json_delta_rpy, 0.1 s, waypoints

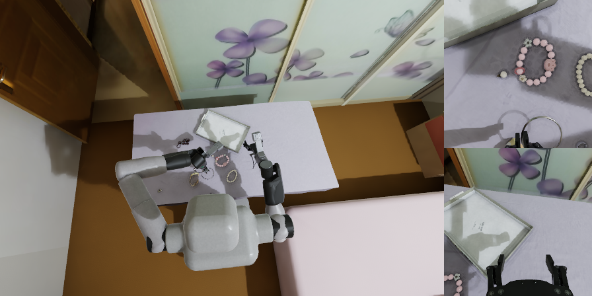R 460 -226 132, 80 9 -60, 13 -99 3, 70. L 340 71 51, 0 0 -100, -77 -64 0, 5. Camera 44 -22 1285, 32 -2 -95, -9 -100 -1

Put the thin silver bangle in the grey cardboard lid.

{"left": {"position": {"x": 0.4, "y": -0.3, "z": 0.4}, "rotation": {"roll": -0.3, "pitch": -0.2, "yaw": 0.2}, "grip": 0.00}}
